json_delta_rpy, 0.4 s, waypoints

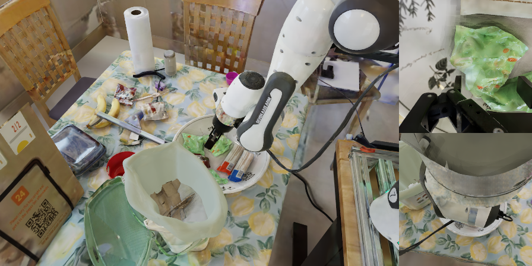R 542 -230 40, 30 -12 -95, 26 96 -3, 71. Camera 441 465 902, 13 -63 -76, -98 -21 0

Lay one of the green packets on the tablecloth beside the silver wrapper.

{"arm": {"position": {"x": 8.2, "y": -2.5, "z": -12.6}, "rotation": {"roll": -0.5, "pitch": -0.7, "yaw": 0.3}}}
